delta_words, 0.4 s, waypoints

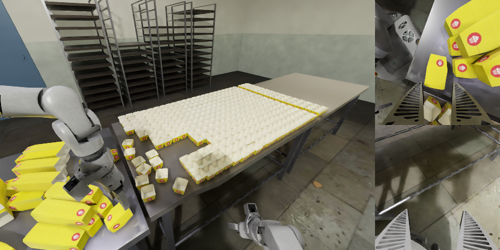R 263 855 379, 0 88 48, 100 1 -2, 119. L -261 537 324, 5 100 3, -84 3 55, 68. Base. Camera 631, -1 54 84, 100 2 0

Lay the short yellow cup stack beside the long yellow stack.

R right 0 L left 11 up 2 near 28 tipnear 2 cw 6 tipleft 3 close 1 B500500500
